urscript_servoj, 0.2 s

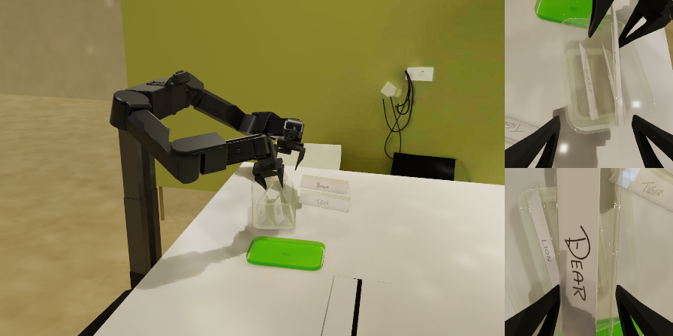R joints -74 31 78 -83 -56 49 62, 491 -79 134, 19 29 -94, 95 18 25, 56. L joints 54 -30 -48 78 79 -39 -70, 489 69 161, 3 -72 -70, -96 -22 18, 75. Camera 992 -1666 807, -32 88 -34, 94 34 0
servoj([-1.2860, 0.5335, 1.3593, -1.4437, -0.9757, 0.8480, 1.0776]) # right
rq_move(112) # right
servoj([0.9408, -0.5179, -0.8400, 1.3657, 1.3774, -0.6839, -1.2251]) # left
rq_move(64) # left

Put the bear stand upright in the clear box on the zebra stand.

servoj([-1.2989, 0.5213, 1.3511, -1.3810, -0.9165, 0.9575, 0.9953]) # right
rq_move(143) # right
servoj([0.8971, -0.6008, -0.8059, 1.4455, 1.3418, -0.5966, -1.1937]) # left
rq_move(63) # left
